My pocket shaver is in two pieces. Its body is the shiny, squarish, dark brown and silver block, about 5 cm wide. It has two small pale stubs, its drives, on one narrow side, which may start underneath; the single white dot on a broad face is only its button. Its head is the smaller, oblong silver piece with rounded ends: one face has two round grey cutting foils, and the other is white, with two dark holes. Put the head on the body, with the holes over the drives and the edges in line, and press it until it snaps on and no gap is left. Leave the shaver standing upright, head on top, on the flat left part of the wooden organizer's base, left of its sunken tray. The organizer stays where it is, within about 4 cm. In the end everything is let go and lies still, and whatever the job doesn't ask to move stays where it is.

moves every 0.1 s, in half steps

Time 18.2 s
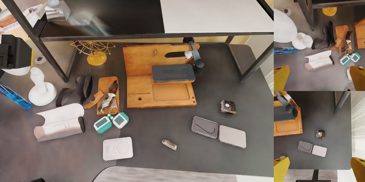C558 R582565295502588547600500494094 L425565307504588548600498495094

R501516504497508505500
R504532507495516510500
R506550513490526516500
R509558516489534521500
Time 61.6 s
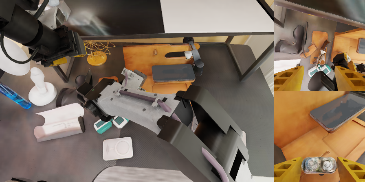C558 R500622323552549570580501440051 L453580323515590541595475518047

R502504499500500500535
R500504497500500500535
R499502498500500500521
R498496501
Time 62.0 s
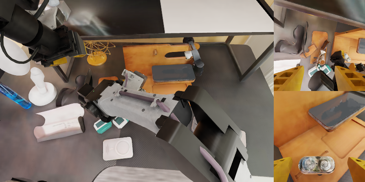C558 R500623322553549569580499440085 L453580323515590541595475518047

R497494503
R497494503
R493486495
R488480489
R477468480
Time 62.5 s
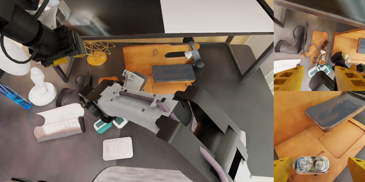C558 R502623321555549568579494439085 L453580323515590541595475518047

R461456473505500509500
R450456470508500512500
R451464471509500513500
R458476476509502513500
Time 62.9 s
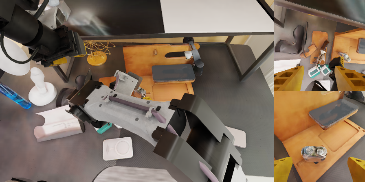C558 R497617316554549568580494441085 L453580323515590541595475518047

R466480479508502512500
R475486490508502512500
R476486491506502510500
R476486491505502509500
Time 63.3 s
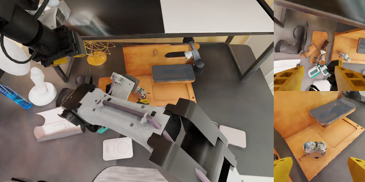C558 R495616313555549568580495440085 L453580323515590541595475518047

R474484488505502509500
R473486487506500510500
R473486487505500512500
R477486489504500510500
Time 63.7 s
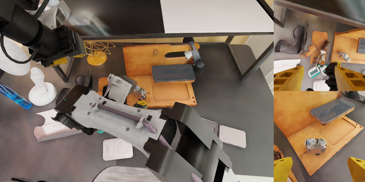C558 R493614311554549568580496440085 L453580323515590541595475518047

R481488493505500509500
R483490496504500507500
R486492499504500507500
R484492500504500507500
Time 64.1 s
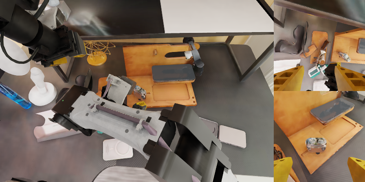C558 R493614310554549568579497439085 L453580323515590541595475518047

R486492499504500507500
R486492499504500507500
R489494499
R492496499
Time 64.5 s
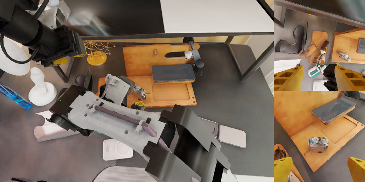C558 R491613310553549569580500439085 L453580323515590541595475518047

R497498500
hold
hold
hold
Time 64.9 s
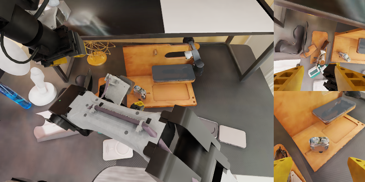C558 R491613310552550569579501439085 L453580323515590541595475518047

hold
hold
hold
hold
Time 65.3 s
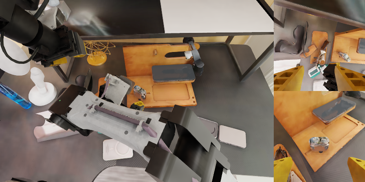C558 R491613310552550569579501439085 L453580323515590541595475518047

hold
hold
hold
hold
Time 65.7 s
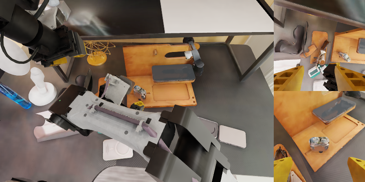C558 R491613310552550569579501439085 L453580323515590541595475518047

done
